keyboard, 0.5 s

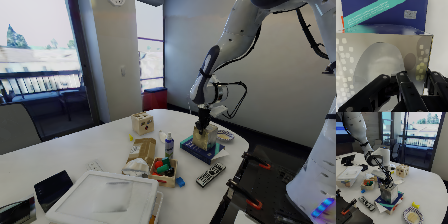R 215 425 722, 1 100 0, -73 1 -69, 25. Camera 590, 0 37 93, 100 0 0

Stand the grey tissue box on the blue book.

> f1 x12
